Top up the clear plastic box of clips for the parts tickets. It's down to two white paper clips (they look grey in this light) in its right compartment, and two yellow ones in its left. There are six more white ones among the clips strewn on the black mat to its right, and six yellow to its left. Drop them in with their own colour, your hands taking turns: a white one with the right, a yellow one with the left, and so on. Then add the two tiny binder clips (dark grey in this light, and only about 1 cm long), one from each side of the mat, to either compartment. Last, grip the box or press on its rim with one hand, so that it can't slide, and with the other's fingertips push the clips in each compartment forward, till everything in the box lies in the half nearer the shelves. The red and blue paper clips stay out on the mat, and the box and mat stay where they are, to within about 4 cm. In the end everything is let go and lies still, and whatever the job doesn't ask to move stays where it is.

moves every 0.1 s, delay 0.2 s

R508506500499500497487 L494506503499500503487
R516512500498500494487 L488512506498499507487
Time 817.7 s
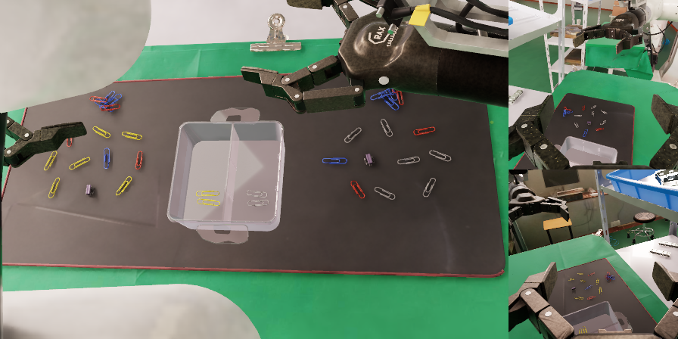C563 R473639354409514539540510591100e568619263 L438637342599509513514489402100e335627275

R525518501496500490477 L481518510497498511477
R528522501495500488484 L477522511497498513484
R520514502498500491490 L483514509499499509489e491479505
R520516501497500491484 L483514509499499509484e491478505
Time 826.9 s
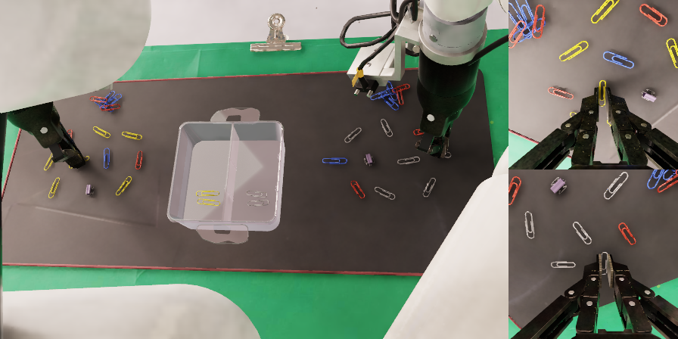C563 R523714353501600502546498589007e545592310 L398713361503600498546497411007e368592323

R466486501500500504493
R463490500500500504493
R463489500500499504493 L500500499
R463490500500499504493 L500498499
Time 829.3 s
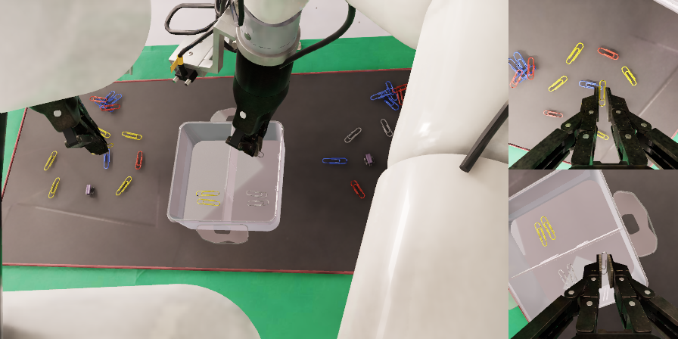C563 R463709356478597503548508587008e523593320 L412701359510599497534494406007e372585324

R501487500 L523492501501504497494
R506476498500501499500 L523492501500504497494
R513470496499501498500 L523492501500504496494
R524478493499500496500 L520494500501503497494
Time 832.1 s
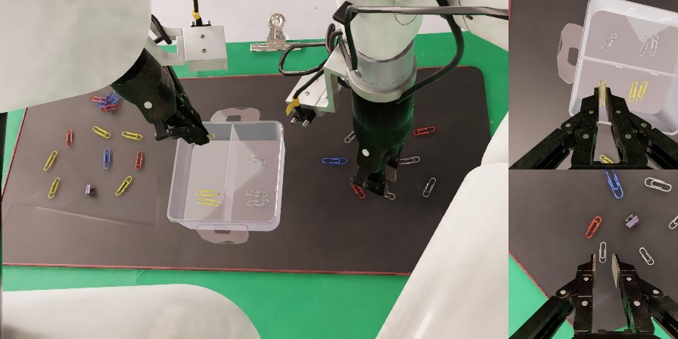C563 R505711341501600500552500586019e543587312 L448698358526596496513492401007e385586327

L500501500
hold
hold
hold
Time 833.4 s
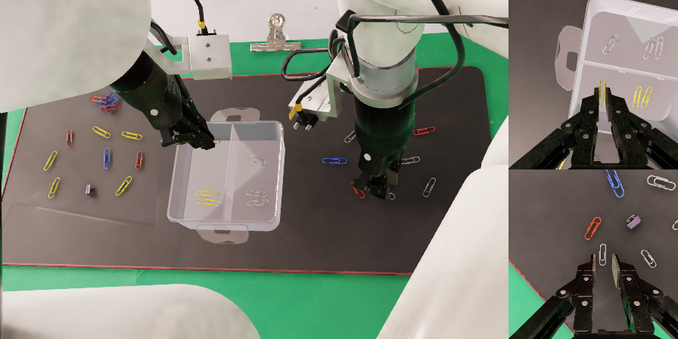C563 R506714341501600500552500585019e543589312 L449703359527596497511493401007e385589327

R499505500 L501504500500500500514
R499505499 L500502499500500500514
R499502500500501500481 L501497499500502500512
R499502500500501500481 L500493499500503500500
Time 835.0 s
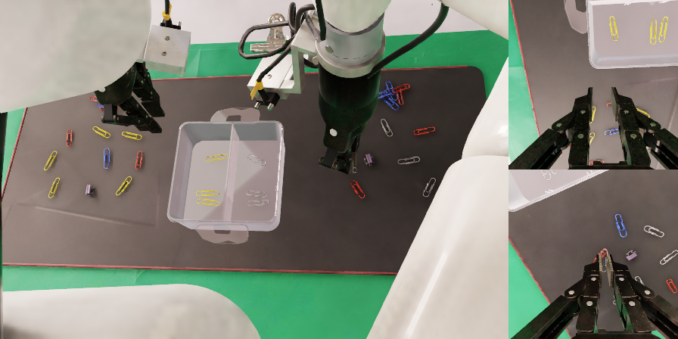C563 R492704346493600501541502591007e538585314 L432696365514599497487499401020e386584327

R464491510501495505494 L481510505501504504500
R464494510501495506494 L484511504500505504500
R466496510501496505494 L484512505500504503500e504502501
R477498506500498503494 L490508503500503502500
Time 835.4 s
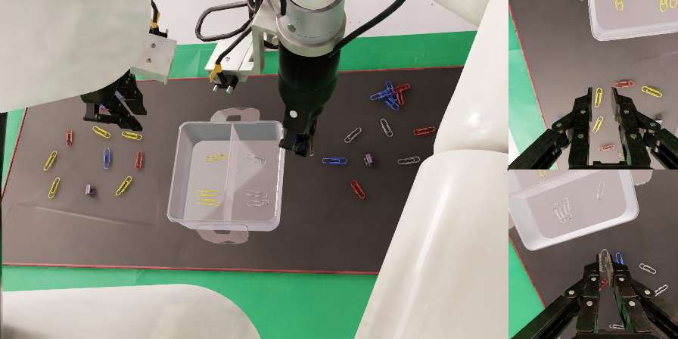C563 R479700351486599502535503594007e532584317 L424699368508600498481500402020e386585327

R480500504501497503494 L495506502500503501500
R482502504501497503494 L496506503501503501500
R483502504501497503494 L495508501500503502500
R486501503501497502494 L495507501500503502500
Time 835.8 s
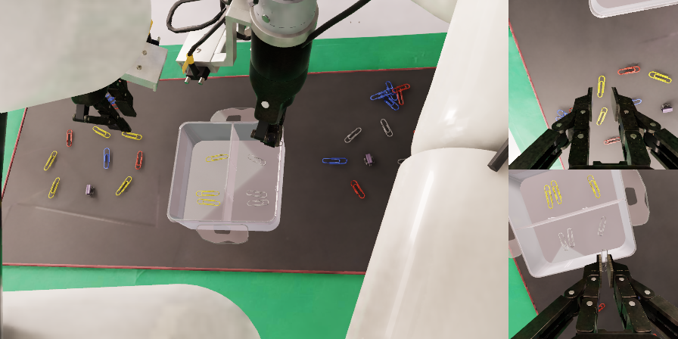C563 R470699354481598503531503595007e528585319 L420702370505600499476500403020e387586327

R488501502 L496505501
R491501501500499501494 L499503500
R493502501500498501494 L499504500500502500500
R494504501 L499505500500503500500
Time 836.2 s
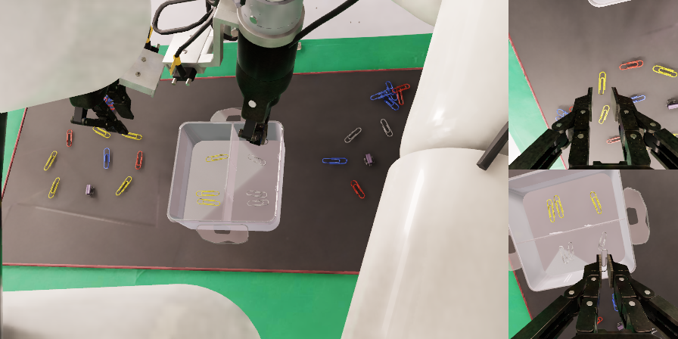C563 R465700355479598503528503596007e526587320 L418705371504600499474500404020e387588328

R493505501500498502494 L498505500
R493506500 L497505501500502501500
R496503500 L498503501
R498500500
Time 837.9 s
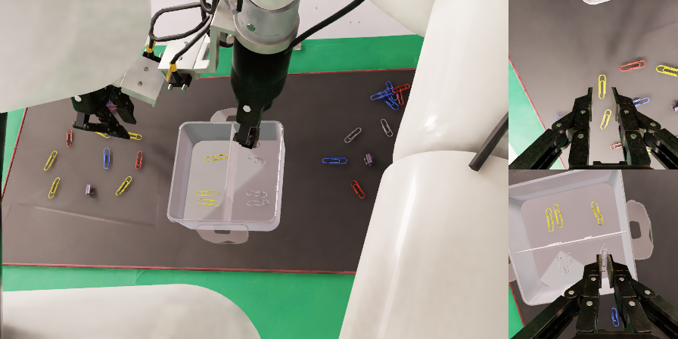C563 R462704356477597503525503597007e525590320 L418709371503600499469500405020e388590328

R501510499 L500508500
R500505500501499500514 L500505500
R501503500501499500513 L500505500
R501496499500498499511 L500503500500500500480
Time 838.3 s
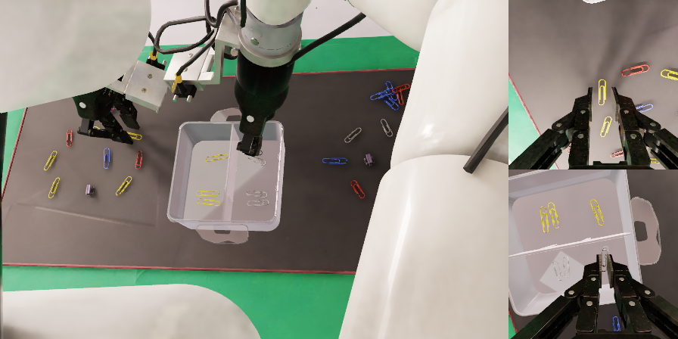C563 R462709356477597503525503597008e524593320 L418712371503600499469500405020e388592328

R502489500500497499500 L500502500500500500480
R506479500501495499500 L501502503501500500488
R511473499502494498500 L501500504501500500494
R524479499501494497500 L501495503501500499494
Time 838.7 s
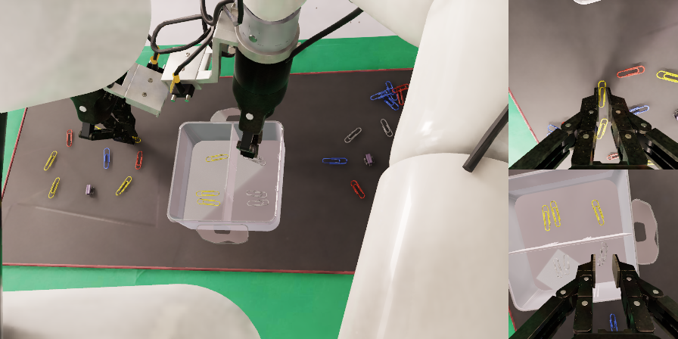C563 R463707356477597503521502598019e524591320 L418713369502600498469499405007e388592328

R533488498501494496500 L501490503501500499494
R536494498500497495500 L500488502
R535498498501496495500 L504482500500501499494
R537503498501495495500 L509476498500502498494
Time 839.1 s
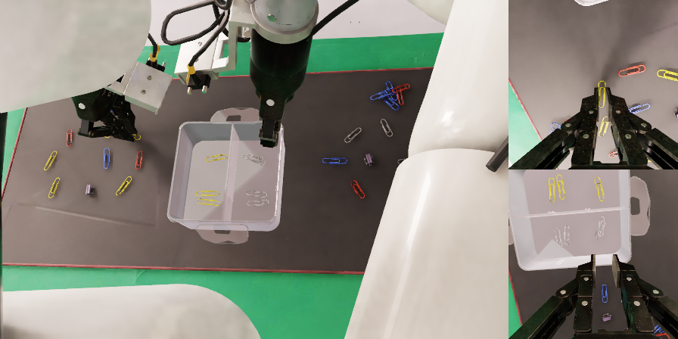C563 R472699355481598503513499599019e529586319 L418711370503600499469499405007e388591328

R538505497500496495500 L509475499500502497494
R535506497500497495500 L516477496500502496494
R534508497500496495500 L524478492500501495494
R536509497500495495500 L531478490500502493494
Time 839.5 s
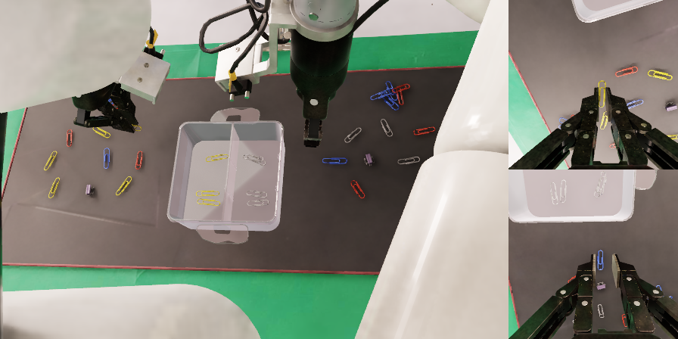C563 R485700354487599503507498600019e534585317 L421703369505600498466500406007e387586327

R524507497500498497500 L518486495500501496494
R523507497500498497500 L518492495500501496494
R528508497499496496500 L528495491500501494494
R532509498499496496500 L534494489499502493494
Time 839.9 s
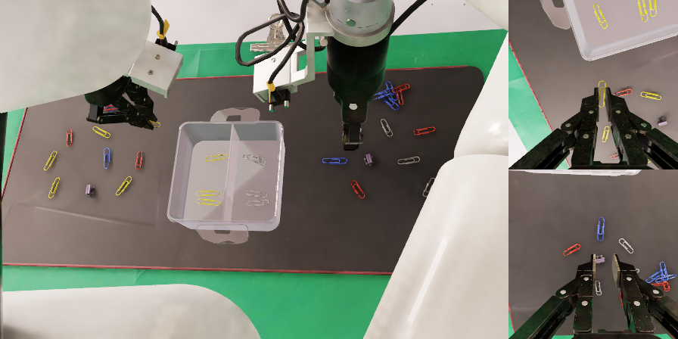C563 R496703353492600503501497600019e538585315 L431696365512599497464502407007e385583327

R523507498500498497500 L522496493499501495494
R519507498500498498500 L518499494500501496494
R516507498500497498500 L518501493500501497494
R516507498500498498500 L515502494500501497494
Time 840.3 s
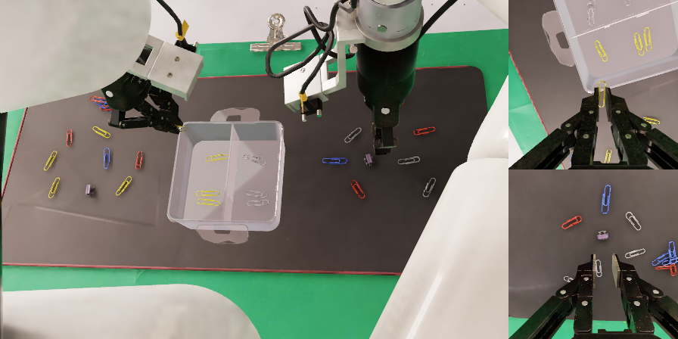C563 R506706352497600502496498600019e540586313 L441695362519598496462504407007e385583327

R513506499500498498500 L513502496500501497494
R511505499500498498500e501497499 L511501497
R507503499e500496500 L507500498
R505503500500498500500 L507502498500501498494
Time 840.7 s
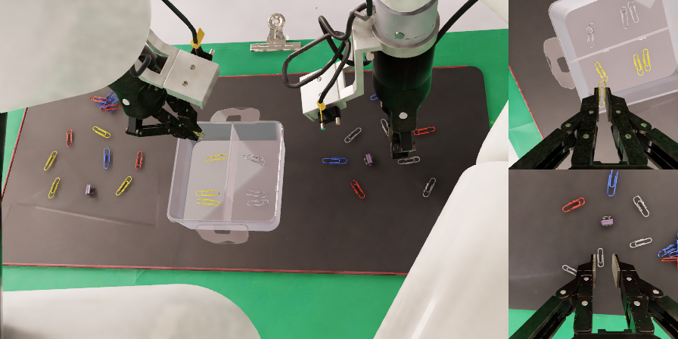C563 R511708352499600502492498600019e542587312 L446696359523597495461505408007e385585327

R504505500 L506504498
R506507499499499499500 L504506498
R505507499499498499500 L504506499500501499494
R503505499 L503504499
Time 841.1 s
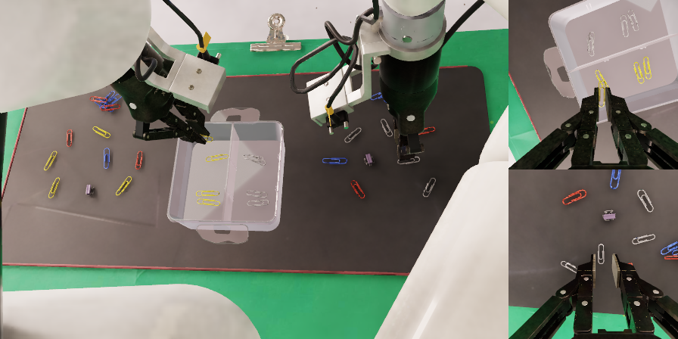C563 R513709352499600502490498599019e542587312 L449697358524597495460505408007e385586327

R502502499 L502502500
hold
hold
hold
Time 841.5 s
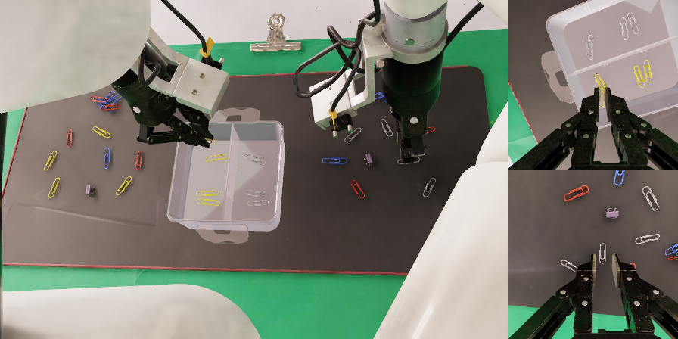C563 R513711351500600501488499599019e542587312 L450698358525597495460505409007e385587327

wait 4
R501504500 L500504500
R501508500 L500509500
R501511499 L499515500
R500512499 L499519500
R500510500 L499516499
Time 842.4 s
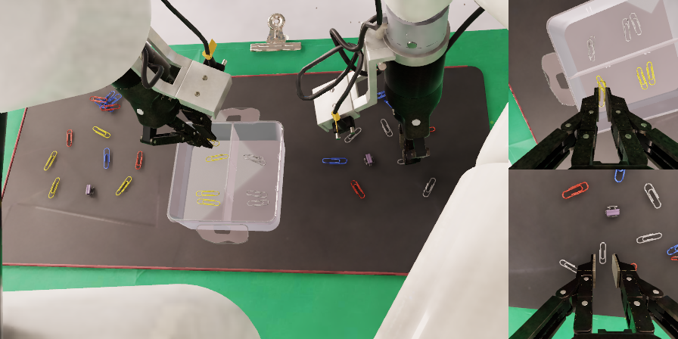C563 R514713351500600501488499599019e542588312 L450700358525597495460506409007e385589327

R499508500 L499511498
R499506500 L499505500500500500514
R499505499 L499502500500500500514
R500503500500500500481 L499496500500500500512
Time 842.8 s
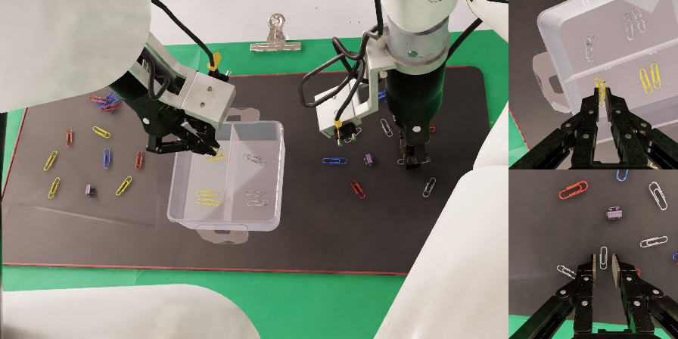C563 R514716351500600501488499599019e541591312 L450706358525597495460506409008e386592327

R499502500500500500481 L498491500
R499502502501500500488 L496482501501501501500
R499501503501500500494 L494476502501502501500
R498494503501498500494 L483476506501502503500e497487500
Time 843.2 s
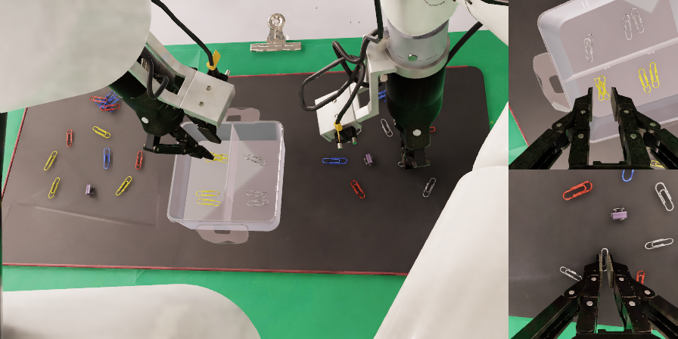C563 R514717350500600501488499599007e541591312 L450704358525597495459506409020e385591327

R497487503501497501494 L471480510501501505500
R497489501 L477489508500501504500
R490485500500497502493 L476495508500501503500
R481478499500495503493 L470499508500501504500
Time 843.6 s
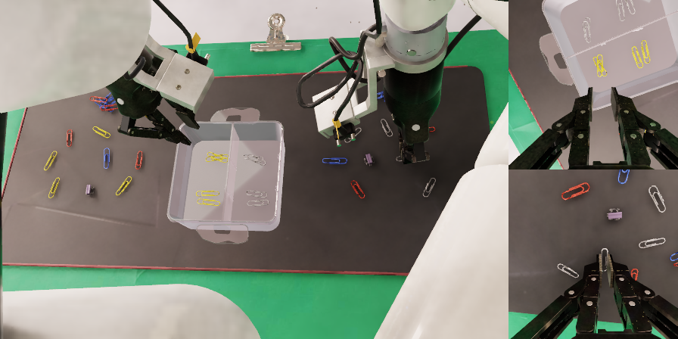C563 R514714352500600502486498599007e541589312 L443696361521598495456505410020e385586327

R483480502500496502493 L474500507500500504500
R478487501500496503493 L477502507500500504500
R469489500500496504493 L478503506500501503500
R462487501501496505493 L475504507501501504500
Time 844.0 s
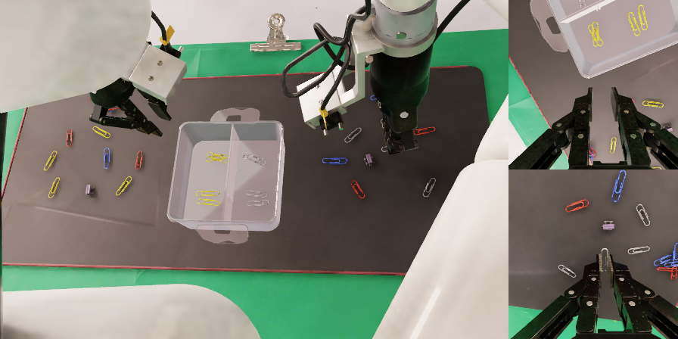C563 R508708352497600502481497598007e541586313 L434695364516599495454503411020e384585327

R472491500500497503493 L481503504
R473492501500497503493 L480505504500500503500
R468490501500496504493 L477507505500501503500e501498500
R462488502501496505493 L474508506500501504500e502498500
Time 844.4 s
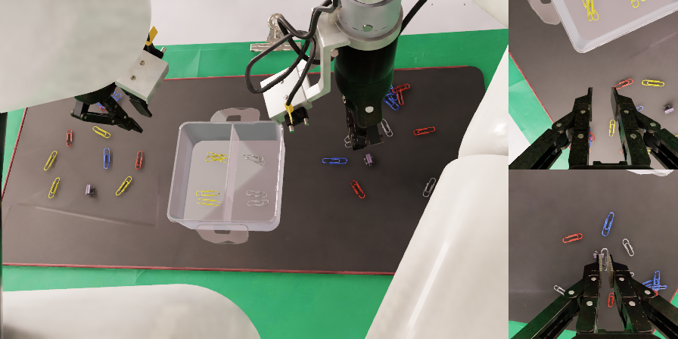C563 R497704353492600502477496597007e538584315 L427697367512599496452503412020e383585327

R474492501501497504493 L484504506
R472495501501497504493 L484504506500500503500
R466496501500497504493 L480507506500501504500
R461496501500496505493 L478509505500501504500
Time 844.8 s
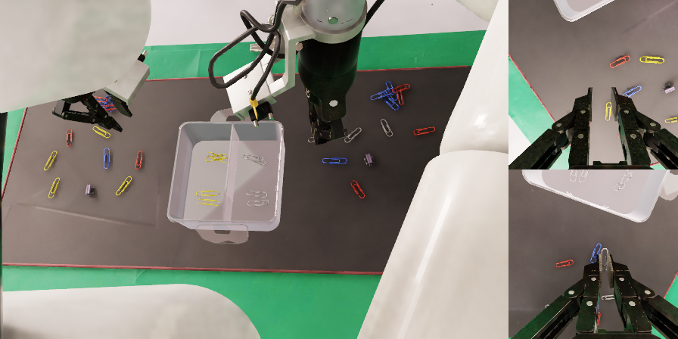C563 R485700354486599503472493596007e534584317 L419699369508600496451501413020e383585327

R471497500501497504493 L483507503
R477500500501497503493 L486506502499500502500
R479502500500496503493 L487506503500501502500
R481502500500497503493 L490507501
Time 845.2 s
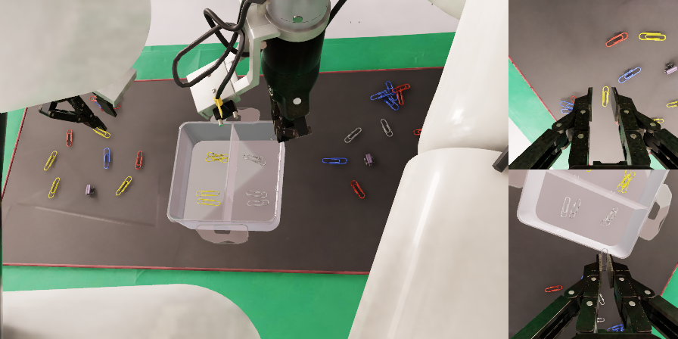C563 R473699355481598504469491595007e529584318 L412702372504600497450499414020e384586327

R484501500 L492506501500501501500
R486501500501498502493 L490505501
R490501500 L493503501
R494503499 L496503500500500501500e504499501
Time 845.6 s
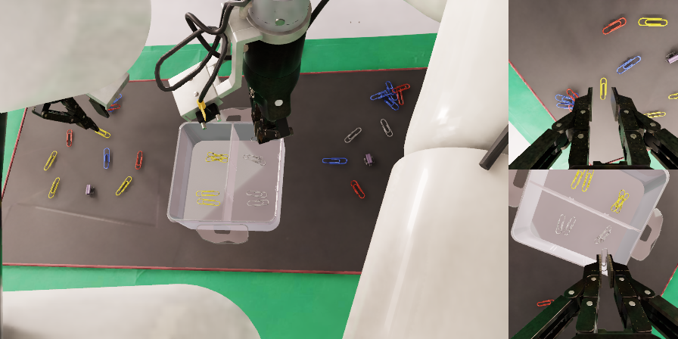C563 R467700355478598503466489593007e527586319 L409704373502600497448498414020e384587327

R494504500500499501493 L496504501e505500501
R493506499500498501493 L498504501
R494506500 L498504501500501501500
R495504500 L498504499
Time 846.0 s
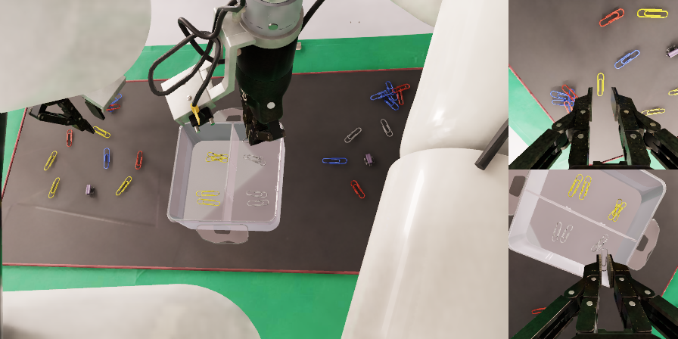C563 R464701355477597504464488592007e526587320 L407705373501600497448498414020e385588327

R497502500 L499502500
hold
hold
hold
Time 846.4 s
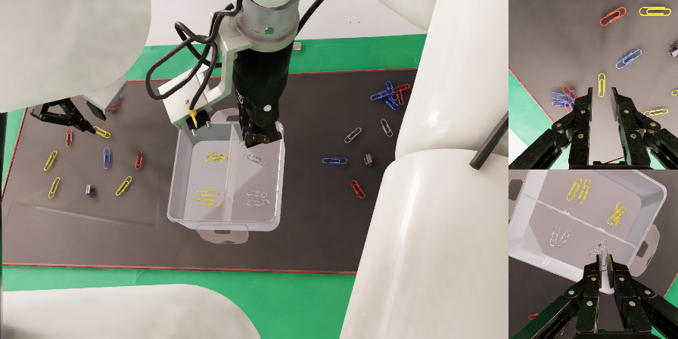C563 R463702356476597504463488592007e525588320 L407707373500600497448498415020e385589327

hold
R499505500 L499504499
R499509500 L499507499
R500515499 L499511499
R500518500 L499512500
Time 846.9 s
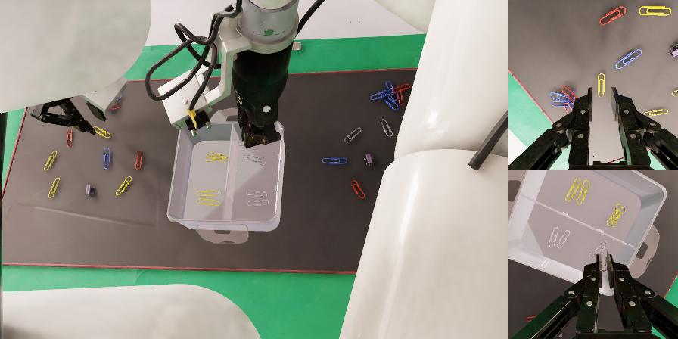C563 R463703356476597504463488592007e525589320 L407707373500600497448497415020e386589327

R500515499 L499510500
R500509499 L499508500
R500504500500499500514 L500506500
R500502500500499500513 L500505500
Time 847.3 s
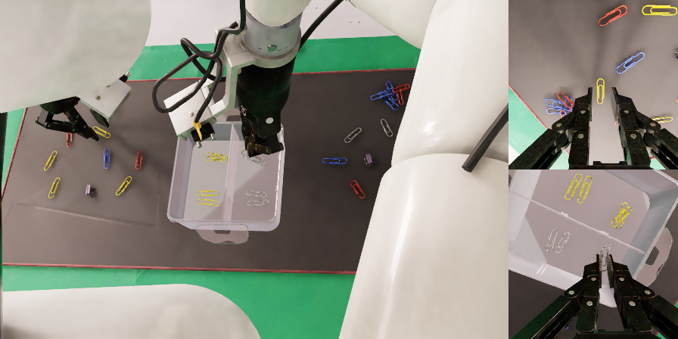C563 R463709355476597504463488592007e524592320 L406711373500600497448497415020e386591327

R500497500500498500511 L500503501500499500480
R500492499501497500500 L500501501500499500480
R501485500501496500500 L499501500500500500488
R503480501501495499500 L500501499500500500494
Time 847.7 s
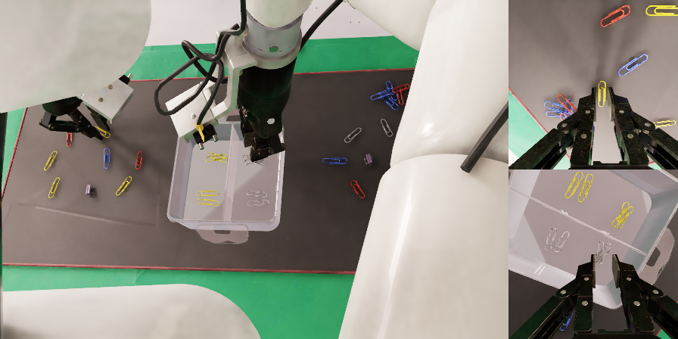C563 R463709356476597503461487591019e524592320 L406713373500600497448497414010e386592327

R512477503501495497500 L500495499500503500494
R519477504501494496500 L501488499500506499494
R526485506501494495500 L508477498500509498494
R531493507501495494500 L515470497500511497494
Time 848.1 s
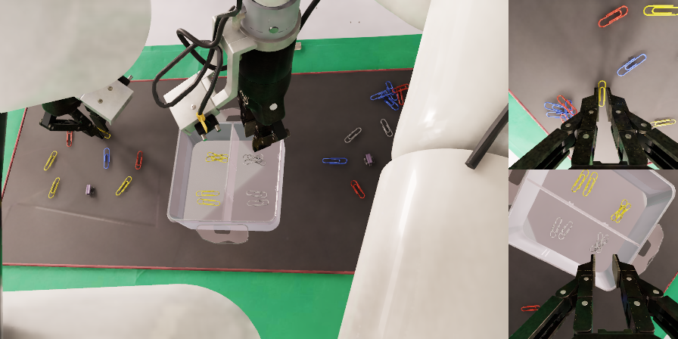C563 R466702356479598503454487588019e524588320 L407712373500600497445497416007e386592327

R529499506500496495500 L525474495500510495494
R526501506500497495500 L530480493501508495494
R524502505500497495500 L532483491501508495494
R514501502500498497500 L519488496501505496494
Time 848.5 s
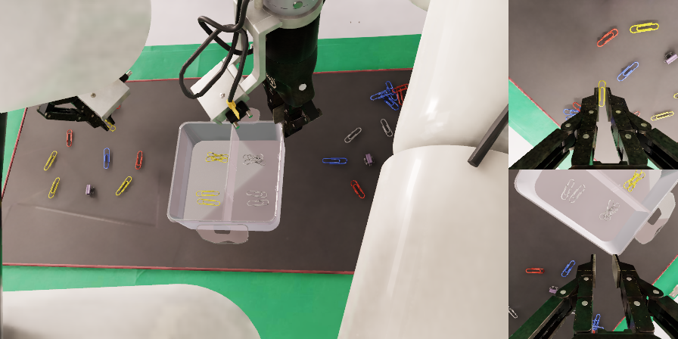C563 R476699358485599503446490584019e525584320 L414703370504600496434500425007e384586327

R513503502500498498500 L519490497501505496494
R517505503500497497500 L526489494501507496494
R523508504500497495500 L536486491501508494494
R514505501500498497500 L522491495501505496494
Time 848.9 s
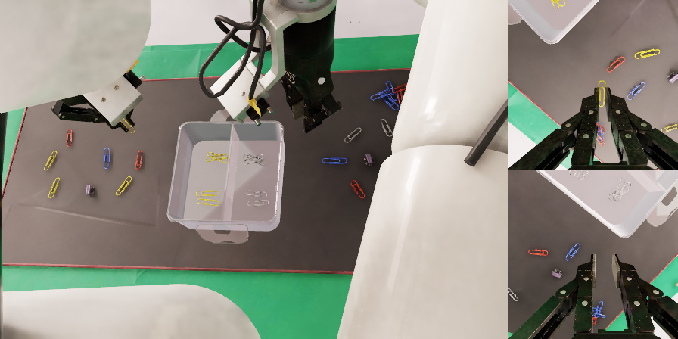C563 R483700360489599503443492582019e524584320 L424699367509599496427504431007e383584327

R511507501500497498500 L522495495501505496494
R515509502500496497500 L528497494501506496494
R518511503500497496500 L533496492501507495494
R511507502500498498500 L524497493501506496494
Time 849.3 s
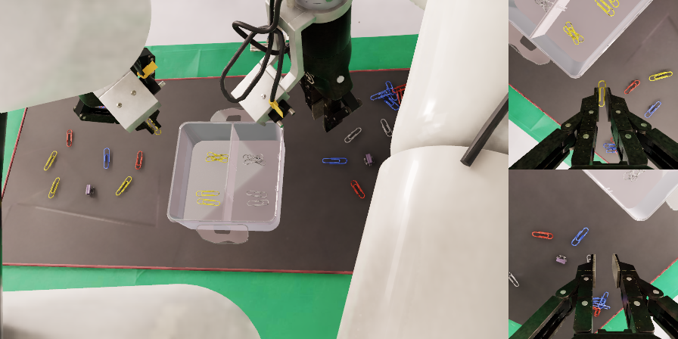C563 R489703361494600502439494579019e524585320 L434696364515599496422509438007e383583327

R508507501500498498500 L519500494501506497494
R507507502500498498500 L517501495501506497494
R507508501500498499500 L516502496501505497494
R505506501500498499500 L514501497501504498494
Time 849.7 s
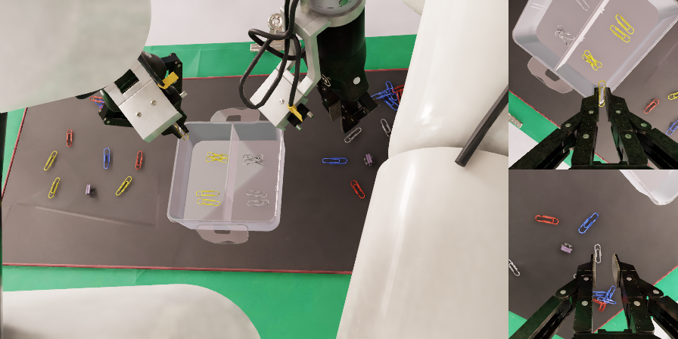C563 R494707362497600502436497577019e523587320 L443695360519598495417514446007e384583327

R505505501e497498501 L511501497501503499494
R503503501500499499500 L509500498501503499494
R501502501500498500500 L506502499501503499494
R500502501 L505504500501503499494
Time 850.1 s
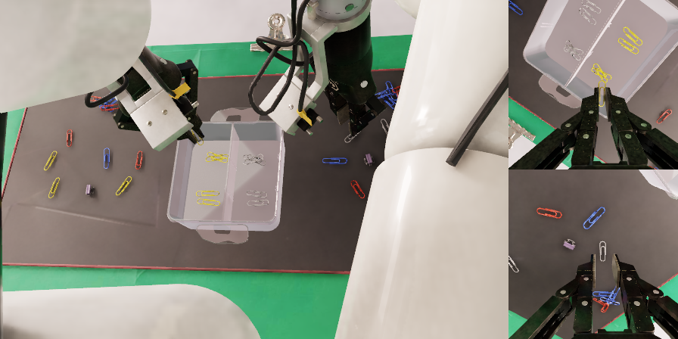C563 R496709362499600502434498575019e523588321 L448696359521598495415516450007e385584327

R501504500500499500500 L505505499501503499494
R500505499500498500500 L505505499501503499494
R501503499 L504503499e499509500
Le499507500
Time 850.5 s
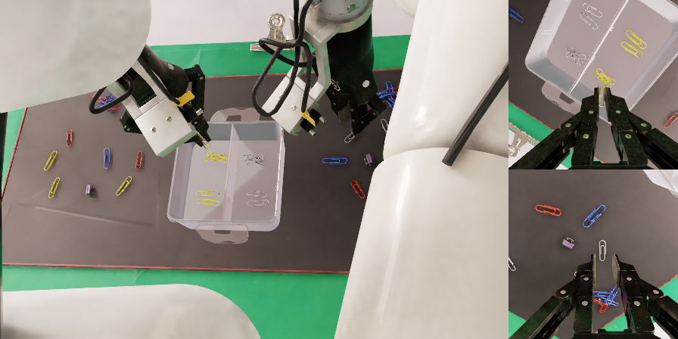C563 R496710362499600502433498574019e522588321 L450698358522597496413518454007e385586327

hold
hold
hold
hold
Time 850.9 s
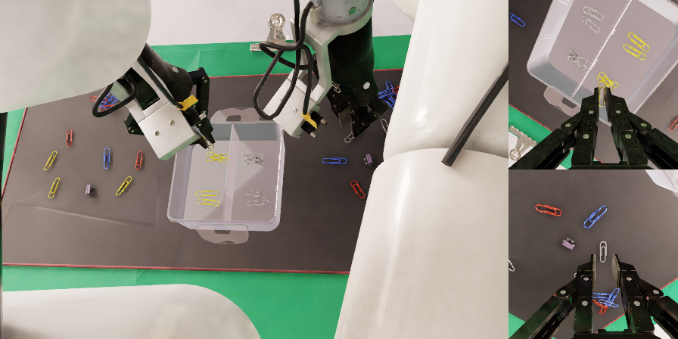C563 R496711362499600502432498573019e522589321 L451698358522597496412518456007e385588327

R500504500 L499504501
R500507500 L499509501
R500511500 L500515501
R499512500 L499519501
R499510500 L499515500
R499507500 L500510499
